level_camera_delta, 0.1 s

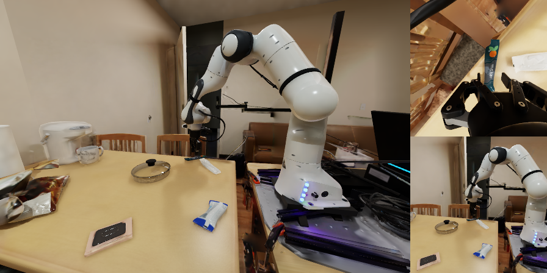R -71 335 908, -3 100 1, 47 3 -88, 57. Camera 388, 0 23 97, 100 -1 0

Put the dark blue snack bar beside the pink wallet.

R503499498499498497501
